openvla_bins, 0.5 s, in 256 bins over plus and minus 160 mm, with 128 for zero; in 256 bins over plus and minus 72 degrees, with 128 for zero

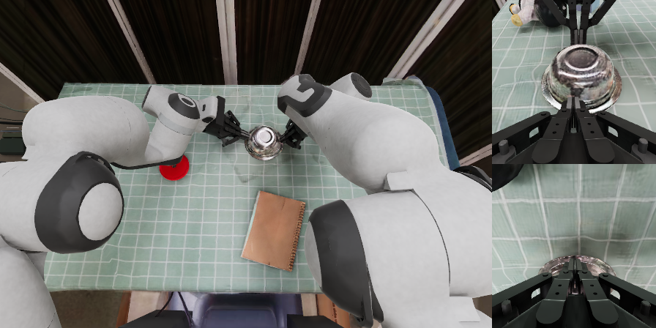R 128 -84 888, -41 29 87, -5 94 -34, 2. L -8 -97 897, 78 24 57, -4 94 -34, 1. Camera 826, 0 -37 -93

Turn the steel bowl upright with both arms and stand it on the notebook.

120 151 119 129 122 139 0 106 141 121 128 131 135 0
